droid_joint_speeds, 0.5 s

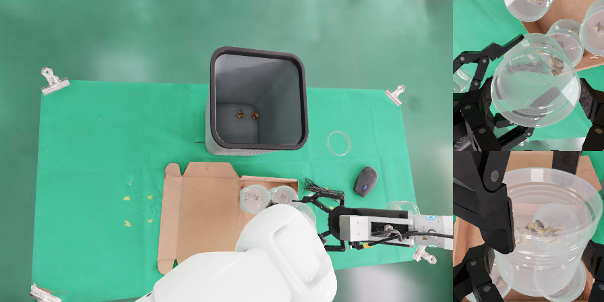R joints 96 -37 -59 68 -65 -76 11, 399 -113 181, 10 70 -71, 99 -9 5, 80. L joints -128 79 86 -70 75 73 69, 397 -99 225, -2 -46 -89, 64 68 -36, 84. Camera 459 197 850, 16 -22 -96, -6 -98 21

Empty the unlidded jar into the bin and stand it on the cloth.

[0.00, 0.00, 0.00, 0.00, 0.00, 0.00, 0.00, 0.36, -0.02, -0.10, -0.02, -0.04, -0.03, 0.05, 0.05, 0.26]
